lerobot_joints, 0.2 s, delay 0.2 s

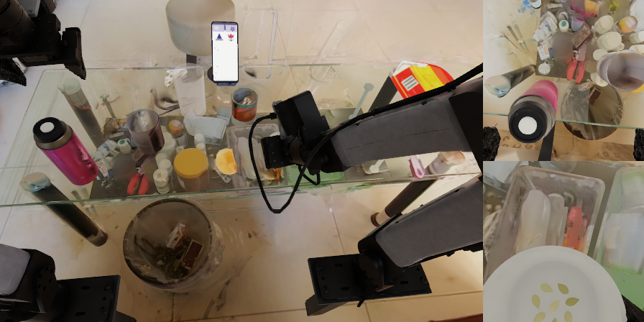R joints 28 84 26 5 11 14, 295 -162 27, 61 10 -78, 18 -98 1, 67. L joints -8 87 95 -82 -3 -13, 308 248 251, 27 2 -96, 9 -100 0, 94. Camera -102 -17 572, 56 -8 -83, -9 -100 3
{"right_j1.pos": 28.0, "right_j2.pos": 83.7, "right_j3.pos": 26.0, "right_j4.pos": 4.8, "right_j5.pos": 10.6, "right_j6.pos": 13.8, "right_grip.pos": 71, "left_j1.pos": -8.2, "left_j2.pos": 87.5, "left_j3.pos": 94.9, "left_j4.pos": -81.8, "left_j5.pos": -3.1, "left_j6.pos": -13.2, "left_grip.pos": 99}

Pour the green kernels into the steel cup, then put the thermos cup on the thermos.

{"right_j1.pos": 28.2, "right_j2.pos": 76.3, "right_j3.pos": 30.8, "right_j4.pos": -7.2, "right_j5.pos": 10.8, "right_j6.pos": 13.8, "right_grip.pos": 27, "left_j1.pos": -8.2, "left_j2.pos": 87.5, "left_j3.pos": 94.9, "left_j4.pos": -81.8, "left_j5.pos": -3.1, "left_j6.pos": -13.2, "left_grip.pos": 100}
